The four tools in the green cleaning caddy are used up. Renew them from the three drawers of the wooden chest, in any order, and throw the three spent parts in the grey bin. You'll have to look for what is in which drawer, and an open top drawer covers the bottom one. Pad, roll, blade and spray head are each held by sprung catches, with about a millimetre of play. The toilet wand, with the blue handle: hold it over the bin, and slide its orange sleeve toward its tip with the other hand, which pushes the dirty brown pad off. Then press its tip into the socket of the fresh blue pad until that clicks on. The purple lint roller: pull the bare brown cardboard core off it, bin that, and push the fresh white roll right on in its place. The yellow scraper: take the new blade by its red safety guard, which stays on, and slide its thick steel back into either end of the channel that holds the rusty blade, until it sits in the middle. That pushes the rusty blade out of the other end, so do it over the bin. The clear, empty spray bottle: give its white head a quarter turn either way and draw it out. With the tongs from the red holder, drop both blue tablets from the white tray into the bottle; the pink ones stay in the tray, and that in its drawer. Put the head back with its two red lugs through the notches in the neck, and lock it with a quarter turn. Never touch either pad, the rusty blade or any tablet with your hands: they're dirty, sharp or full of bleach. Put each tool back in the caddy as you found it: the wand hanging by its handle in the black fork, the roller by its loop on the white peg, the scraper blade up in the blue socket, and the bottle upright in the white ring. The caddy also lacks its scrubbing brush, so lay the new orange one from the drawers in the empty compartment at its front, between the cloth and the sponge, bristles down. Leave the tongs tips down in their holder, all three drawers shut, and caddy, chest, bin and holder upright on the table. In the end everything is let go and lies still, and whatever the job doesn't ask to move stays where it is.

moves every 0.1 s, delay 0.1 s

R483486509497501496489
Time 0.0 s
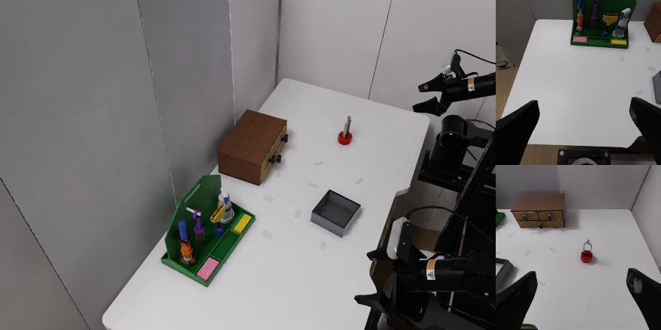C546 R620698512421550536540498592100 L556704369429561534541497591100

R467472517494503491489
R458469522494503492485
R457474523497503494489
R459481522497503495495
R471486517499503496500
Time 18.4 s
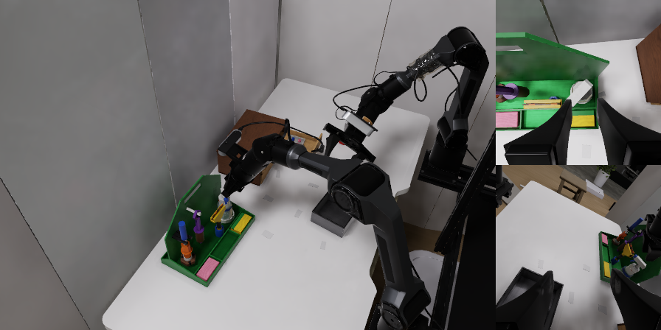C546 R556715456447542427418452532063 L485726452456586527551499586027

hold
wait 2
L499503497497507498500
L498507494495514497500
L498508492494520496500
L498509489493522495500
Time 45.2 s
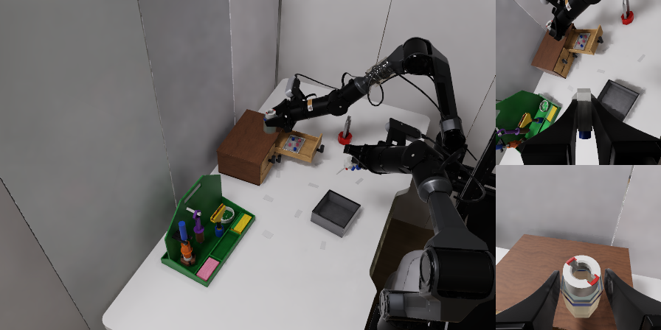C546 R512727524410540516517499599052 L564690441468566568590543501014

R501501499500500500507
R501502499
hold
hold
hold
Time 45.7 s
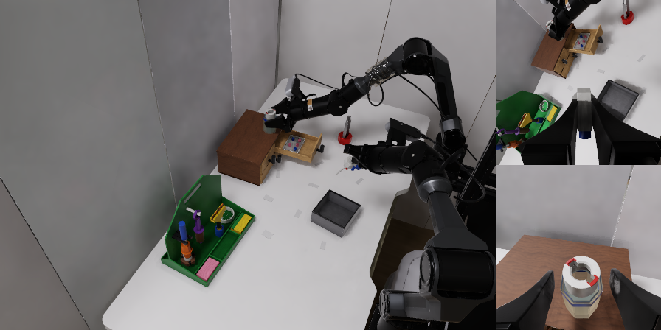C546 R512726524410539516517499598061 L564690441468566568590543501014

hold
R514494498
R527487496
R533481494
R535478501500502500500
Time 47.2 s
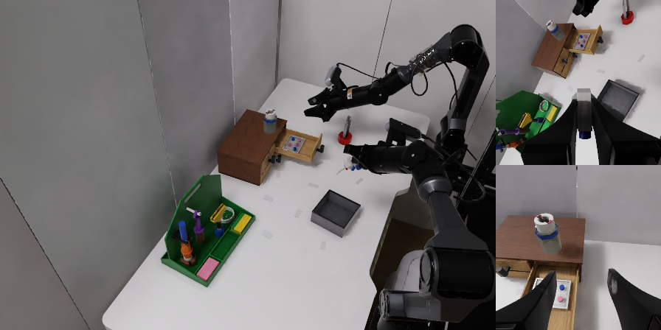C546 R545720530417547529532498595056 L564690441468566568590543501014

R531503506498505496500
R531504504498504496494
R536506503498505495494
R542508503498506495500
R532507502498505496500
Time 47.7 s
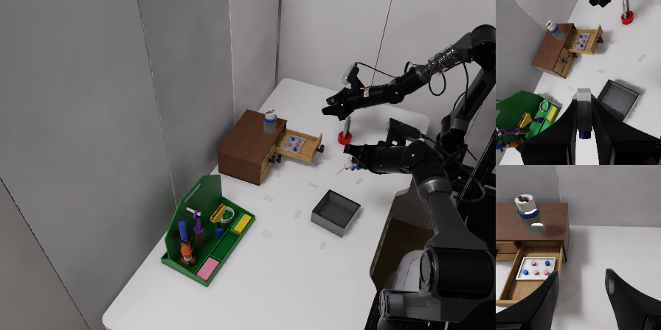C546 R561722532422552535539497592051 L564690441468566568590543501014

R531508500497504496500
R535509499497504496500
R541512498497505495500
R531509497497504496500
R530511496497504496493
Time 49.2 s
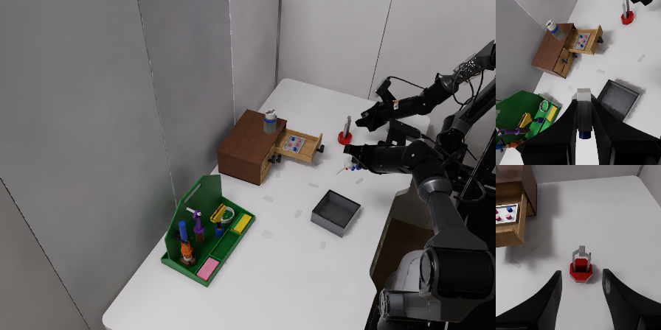C546 R589736533435563542553499585044 L564690441468566568590543501014

R499509501498501500500
R499509501
R499507501
R500504500
R500502499
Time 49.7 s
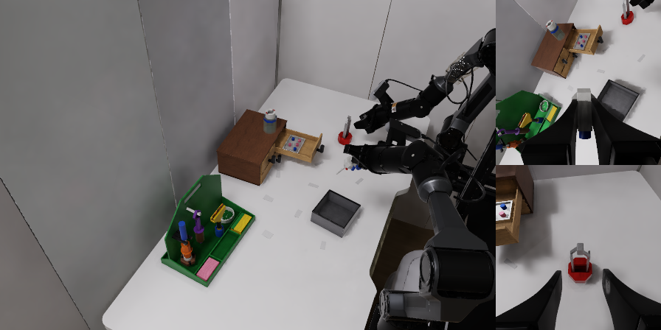C546 R588739534435563542554499584044 L564690441468566568590543501014

R500502499
hold
hold
hold
hold
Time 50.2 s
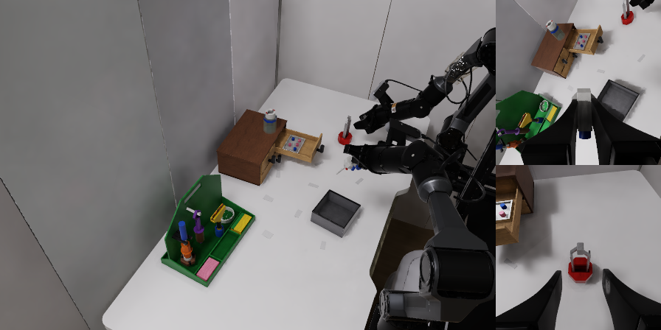C546 R588739534435564542554500584044 L564690441468566568590543501014

hold
R494507504
R488512507
R485512508
R484506509
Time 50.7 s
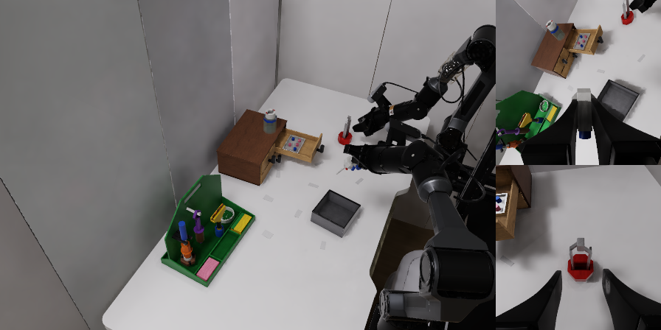C546 R587743535436566541554500584044 L564690441468566568590543501014

R485504508
R487503507
R488502507
R489502507
R490502507
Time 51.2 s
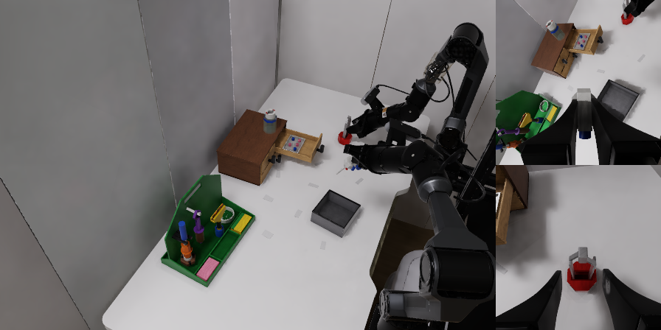C546 R584747537436565541554500584044 L564690441468566568590543501014

R490501506
R491501506
R493499505
R494498503
R495497502
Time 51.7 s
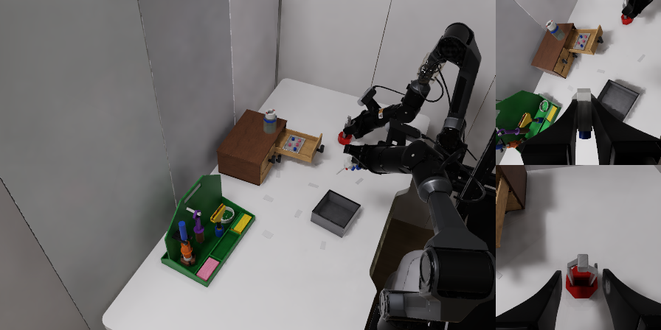C546 R582749538436565541554500584044 L564690441468566568590543501014

R495496502
R495496503
R496496503
R497497502
R498499500
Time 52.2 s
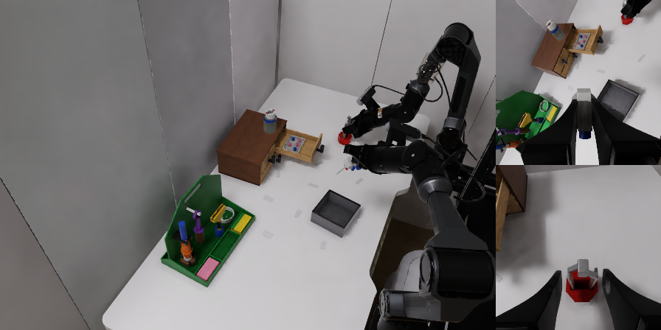C546 R581748539435564541554500584044 L564690441468566568590543501014

hold
hold
hold
R500500501500500500477
R500500500500500500477
R500500500500500500490
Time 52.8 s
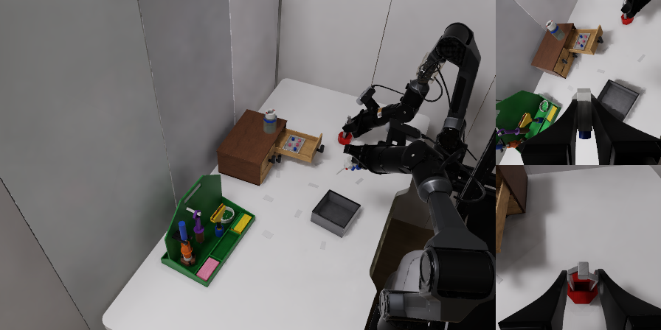C546 R580748539435564541554500584028 L564690441468566568590543501014

hold
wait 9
R500492500
R500485500
R498476500
R496471499
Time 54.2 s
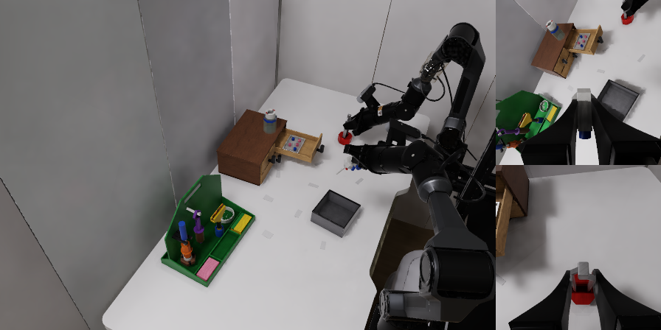C546 R580745539435564541554500584023 L564690441468566568590543501014

R483475495499495500500
R471481490498491500500
R464485487498489500500
R461486485498488500500
R461487485498489500500
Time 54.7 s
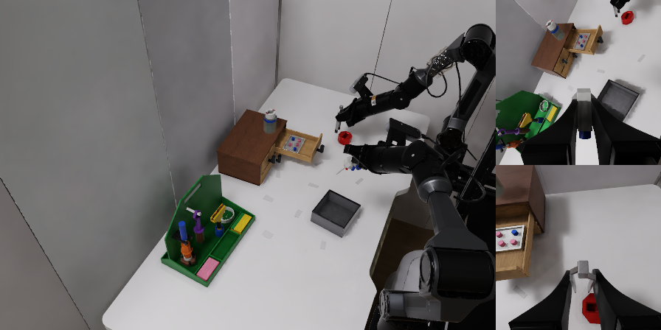C546 R570735537431563536548503588023 L564690441468566568590543501014

R461489485498489499500
R462489484499489498500
R462488484500489498500
R463487484501490497500
R464486483502490497500
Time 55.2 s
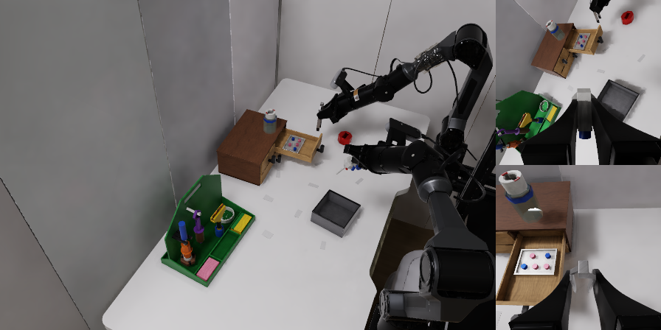C546 R553729532426563525535504594023 L564690441468566568590543501014

R465485482502491497500
R468486483502491497500
R478491488502493497500
R481498489502494497500
R482503489502495497500
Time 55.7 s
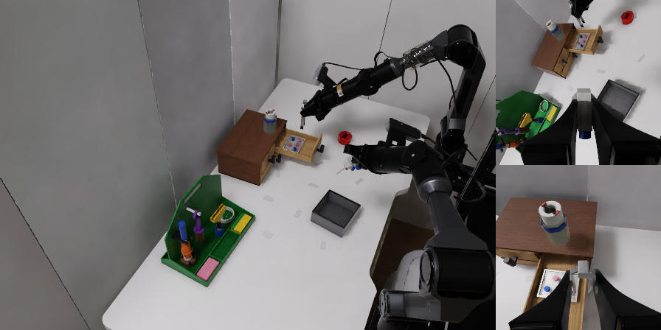C546 R539723527425563518525502597023 L564690441468566568590543501014

R482504489502495498500
R487503491502496498500
R492506495502497498500
R496509497
R498510498
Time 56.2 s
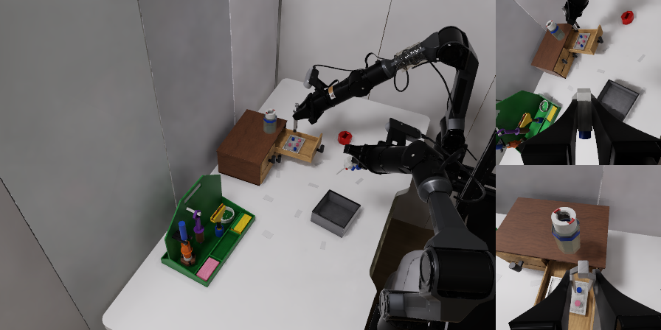C546 R534725524425564515521501598023 L564690441468566568590543501014

R498509498
R498508498501499501500
R498509498
R499509497
R500506497
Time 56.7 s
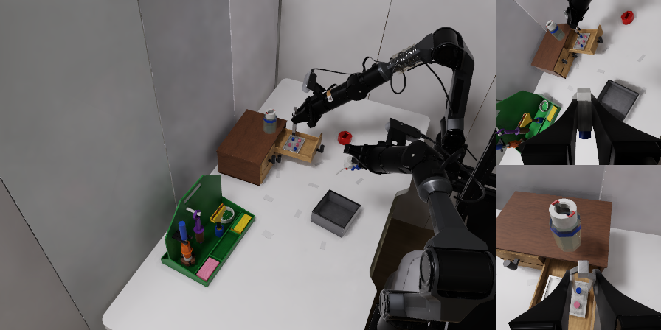C546 R533728524425564515520500598023 L564690441468566568590543501014

R500504497
R501502497
R501502497
R501502497
R501502498
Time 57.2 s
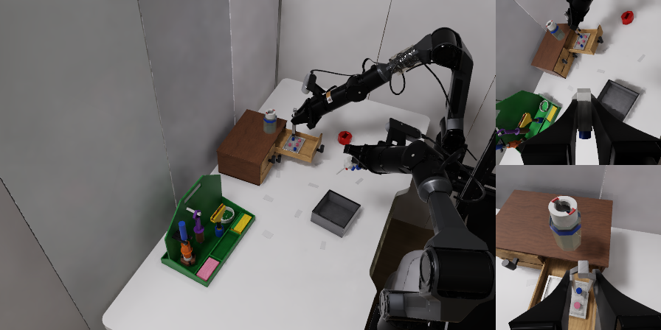C546 R533729524425564515520500598023 L564690441468566568590543501014

R501502498
hold
hold
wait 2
R499504499500500501500
R499506498
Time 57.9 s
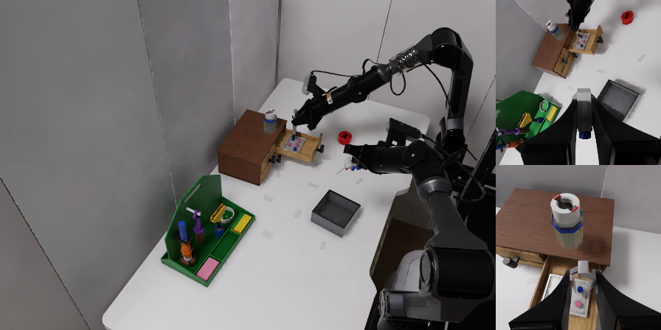C546 R533729523425564515519500598023 L564690441468566568590543501014

R499506498
R499506499
R499507500
R499508500
R500507500
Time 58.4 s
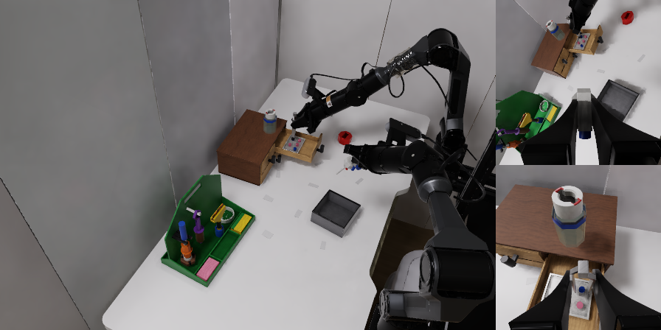C546 R533732523424564515519500598023 L564690441468566568590543501014

R500505500
R500502500
hold
hold
hold
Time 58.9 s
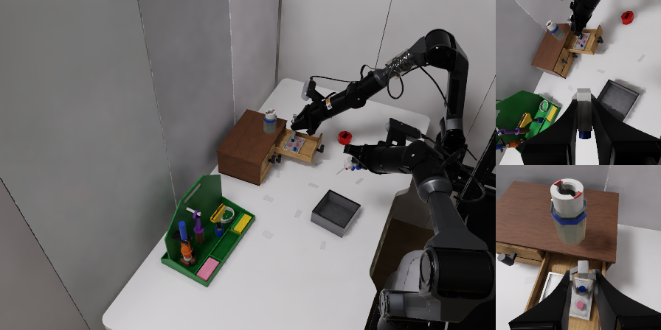C546 R533734523424564515519500598023 L564690441468566568590543501014

R500500500500500501485
R500500500500500501485
R500500500500500501494
R500501500500500500495
R500500500500500500495
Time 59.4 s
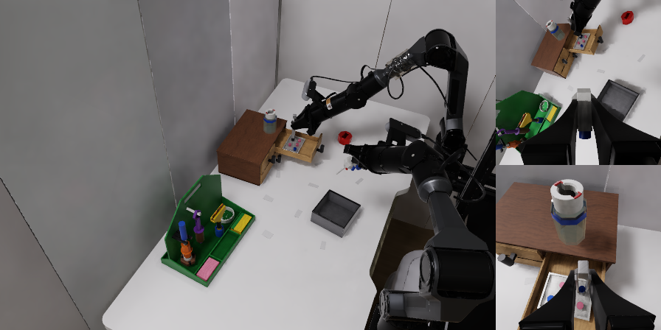C546 R533734523424563515519500598014 L564690441468566568590543501014

R500500500500500500495
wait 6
R500485500
R500470500
R492453497499498501490
R483439493498496502490
R479432490498494503504
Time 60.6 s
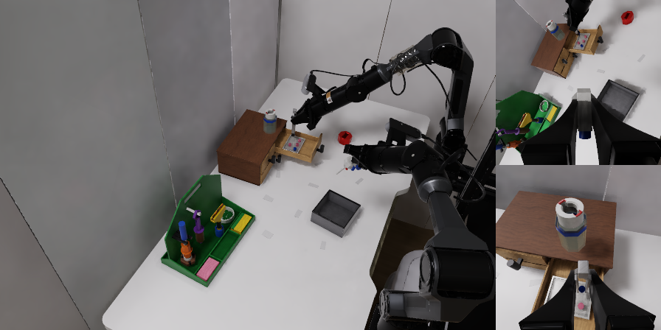C546 R531726522424564514518500598014 L564690441468566568590543501014

R479430487497493502500
R485428490499495501500
R490427495501498500490
R487449504502501500490
R483472509503503500504
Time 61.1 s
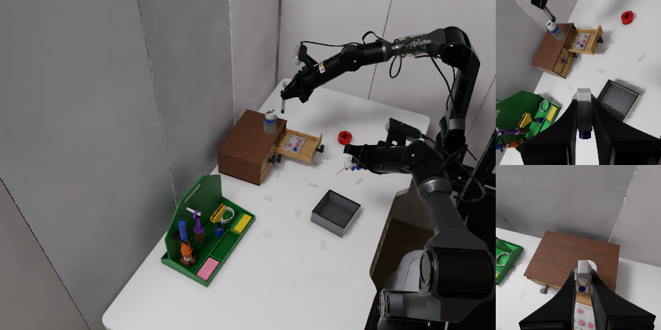C546 R522699519422562509513502599014 L564690441468566568590543501014

R482490510502503499500
R487500507501502498500
R491504505501501499490
R494505503
R494505503501500500504
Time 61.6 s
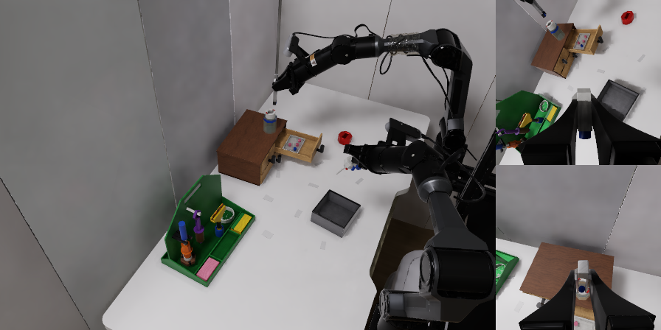C546 R516696522423562512515500599014 L564690441468566568590543501014

R493503503
R495500503
R495498503501500502490
R495498504
R494499504501500502504
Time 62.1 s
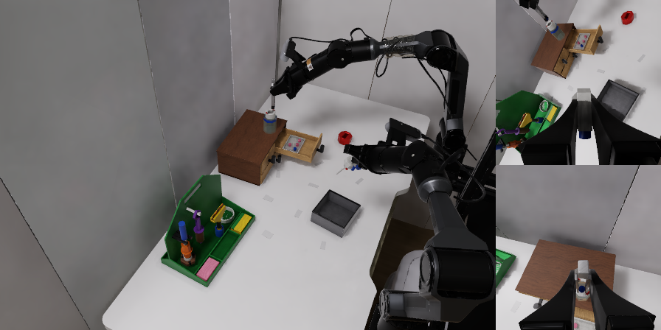C546 R515700523423563512515500599014 L564690441468566568590543501014

R495500504
R497498504
R498495503501500502490
R498494503
R499494503501500502504
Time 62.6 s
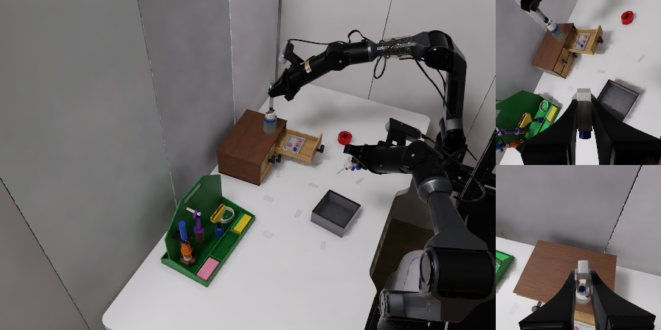C546 R514702523423563512515500599014 L564690441468566568590543501014

R499495503
R499495503500501501490
R500496502
R500496501500500501504
R500496501
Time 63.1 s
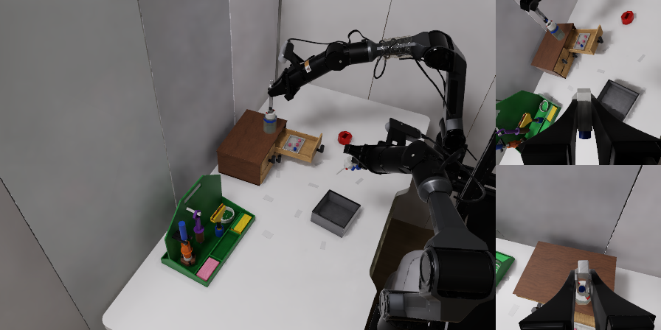C546 R513701523423562512515500599014 L564690441468566568590543501014

R500497501500500501490
R500497501
R500497501500500501504
R500497501
R500497500500500500490
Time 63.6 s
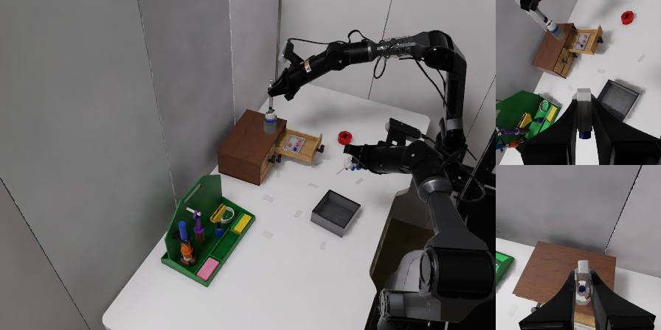C546 R513701523423562512515500599014 L564690441468566568590543501014

R500498500
R500499500500500500504
hold
R501501500500500500490
R501504500
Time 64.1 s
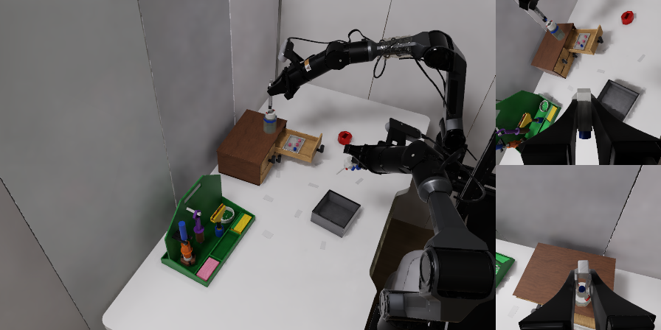C546 R513700523422562512515500599014 L564690441468566568590543501014

R502507500500500500504
R502509500
R502509500500500499490
R501508500
R501506500500500500504
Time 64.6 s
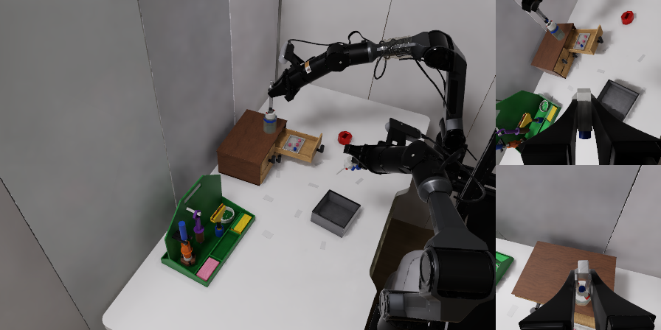C546 R513702523422562512515500599014 L564690441468566568590543501014

R501505500
R501505501500500500490
R501504500
R501503500500500500514
R500502500500500500509
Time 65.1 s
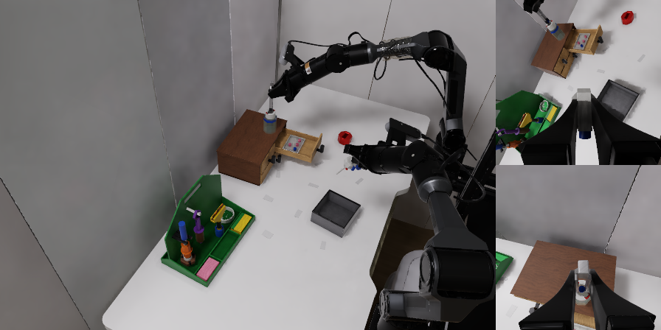C546 R514703523422562512515500599016 L564690441468566568590543501014

hold
hold
hold
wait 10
R511494498
R522487496
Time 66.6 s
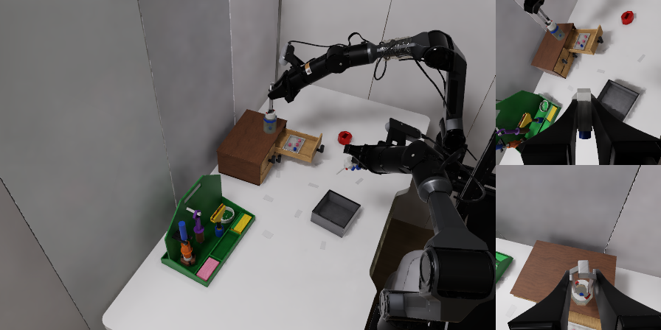C546 R514703523422562512515500599024 L564690441468566568590543501014

R527496488499498500500
R527508480498496500500
R524520475498494500500
R521528477499495501500
R518530479500496501500
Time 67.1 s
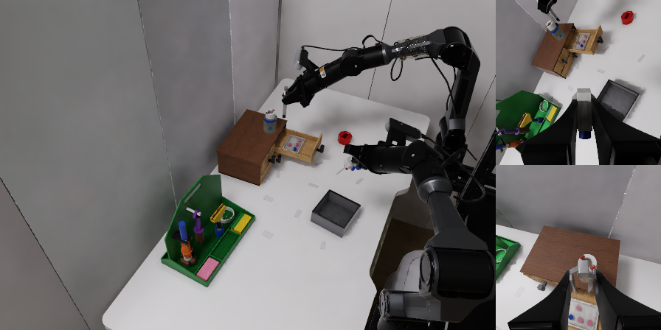C546 R525706518422562508512502599024 L564690441468566568590543501014

R517531481501497501500
R511521486
R509519490
R508518493501500502500
R509520494
